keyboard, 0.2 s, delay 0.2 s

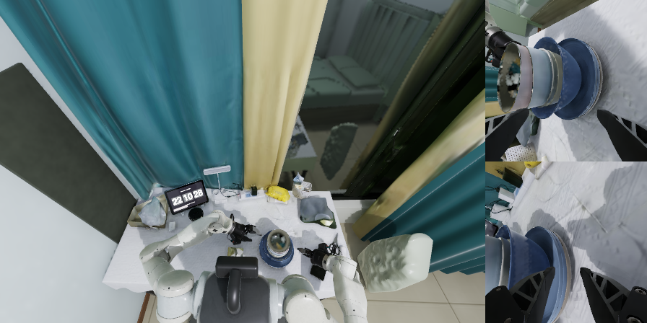R 316 1154 334, -57 63 53, 69 72 -11, 34. L 57 1091 396, 78 61 -11, -62 78 -8, 82. Camera 1219, -1 75 66, 100 1 0

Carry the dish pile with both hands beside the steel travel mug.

L> a3 f10 s2 i1 e3 j3
